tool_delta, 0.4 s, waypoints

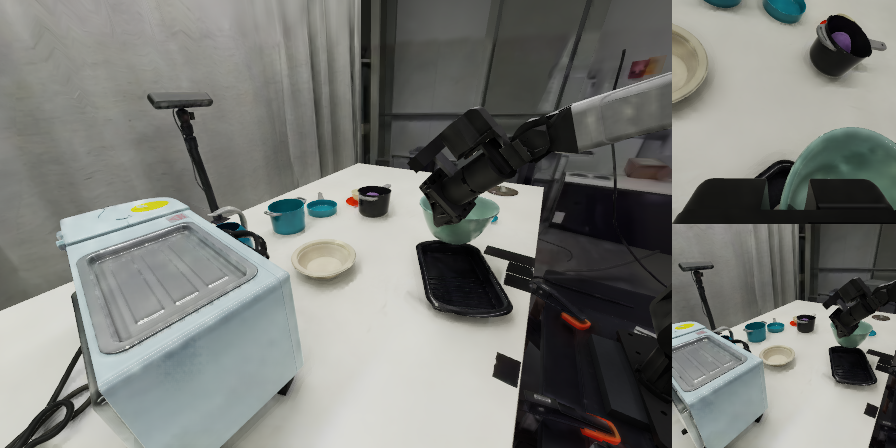R 216 263 496, -31 68 67, 70 -32 64, 3. Camera 388, -2 46 89, 100 5 0

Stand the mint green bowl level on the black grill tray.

R479443468494497506497
